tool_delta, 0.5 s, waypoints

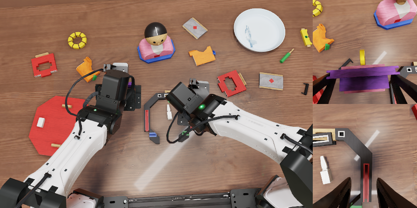R 101 801 247, 3 94 35, 100 0 -10, 38. L -119 746 306, 2 76 65, 100 1 -4, 80. Camera 850, -2 94 33, 100 2 0

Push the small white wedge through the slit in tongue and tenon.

R500503531499498500501 L500500500500500500460
